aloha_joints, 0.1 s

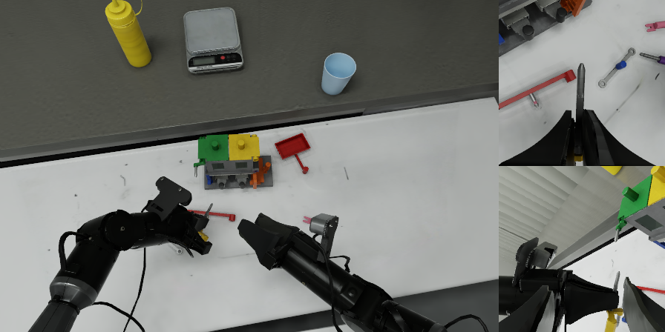R joints 46 74 -32 8 -28 51, 280 -24 231, 72 67 -18, 24 -49 -83, 48. L joints -21 93 -64 -38 48 44, 321 79 143, 19 -53 -83, -69 -67 27, 4. Camera 161 1 794, 38 -5 -92, -14 -99 0
[-0.364, 1.621, -1.118, -0.670, 0.834, 0.772, 0.04, 0.808, 1.297, -0.550, 0.144, -0.495, 0.884, 0.49]

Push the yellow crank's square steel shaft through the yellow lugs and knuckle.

[-0.307, 1.593, -1.090, -0.878, 0.860, 0.760, 0.00, 0.950, 1.354, -0.569, 0.375, -0.691, 0.853, 0.47]
